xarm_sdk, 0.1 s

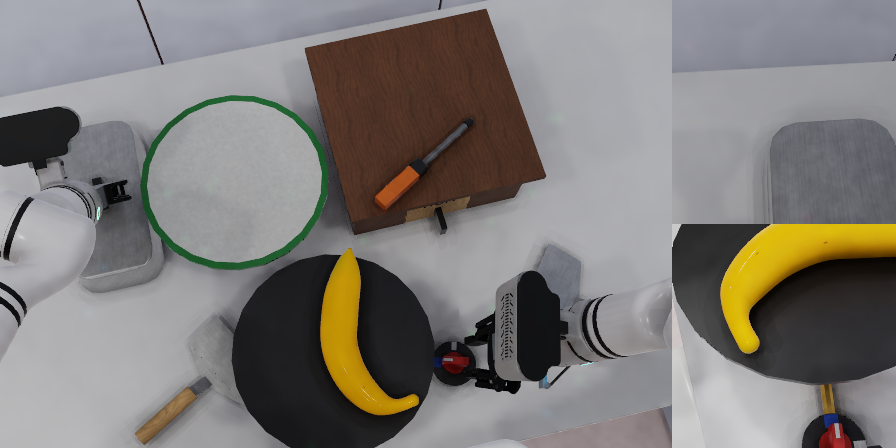R 233 -170 72, 14 42 -90, 95 -31 0, 32. L 544 215 65, 46 -1 -89, -2 -100 0, 12. Camera 109 27 1024, 32 -8 -94, -25 -97 0
right.set_servo_cartesian([232.8, -169.6, 72.0, 179.7, -26.4, 72.0])
right.set_gripper_position(435)
left.set_servo_cartesian([544.2, 214.8, 64.8, 179.8, -27.7, -1.3])
left.set_gripper_position(162)

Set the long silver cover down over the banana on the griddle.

right.set_servo_cartesian([232.6, -169.8, 72.0, 179.7, -26.4, 72.0])
right.set_gripper_position(440)
left.set_servo_cartesian([532.6, 215.9, 64.0, 180.0, -25.2, -1.4])
left.set_gripper_position(0)
